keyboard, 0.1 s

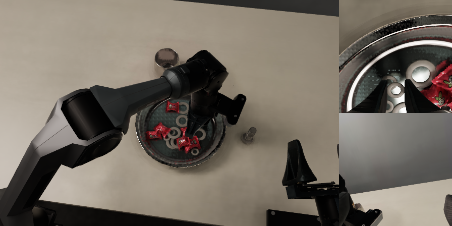R 261 492 160, -7 -4 100, 95 31 8, 100. L 82 715 312, 3 100 -4, -43 -2 -90, 18. Camera 741, 0 91 42, 100 0 0

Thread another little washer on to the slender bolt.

L> x6
